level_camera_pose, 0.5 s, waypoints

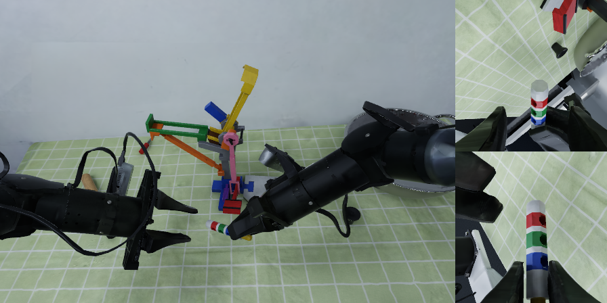R -6 400 231, -79 60 -12, 49 74 46, 13. L -95 393 240, 81 56 19, 25 -62 75, 38. Camera 547, -5 70 71, 100 7 0
R498600308421560488549574546013 L476598310581556519525438575038

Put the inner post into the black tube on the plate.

R498599307420558486547575547000 L477598309582554517524439576038
